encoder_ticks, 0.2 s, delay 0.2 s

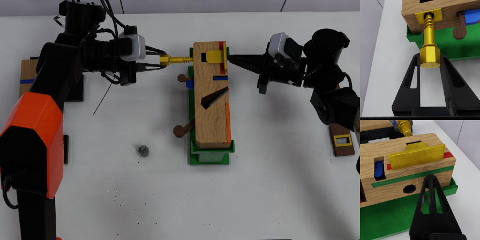R joints 15 122 -71 -37 55 -16, 451 -59 145, 29 94 -15, 95 -30 0, 0. L joints -13 126 -110 33 -58 66, 449 90 148, 13 -89 -44, -97 -1 -25, 22. Camera 75 57 913, 30 0 -95, -2 -100 0
2221,3434,1237,1627,2679,1868,0,1904,3478,795,2425,1385,2798,22

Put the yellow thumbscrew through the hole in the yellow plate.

2221,3434,1237,1627,2679,1868,0,1894,3482,796,2412,1390,2785,0
